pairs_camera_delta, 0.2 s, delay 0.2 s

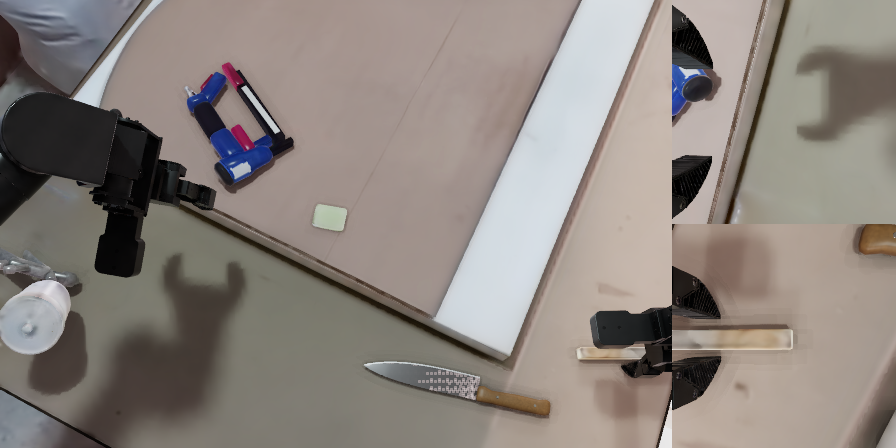R 483 214 1019, 0 38 93, 0 -93 38, 34. L -242 -42 943, 2 11 99, -98 -17 4, 77. Camera 1042, 0 -37 -93

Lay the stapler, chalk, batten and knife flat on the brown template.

R: position x=-1 y=-4 z=-8 rotation rx=-0.1 ry=+0.1 rz=-0.1 grip=-30 | L: position x=+0 y=+0 z=+0 rotation rx=+0.0 ry=+0.0 rz=-0.1 grip=+1
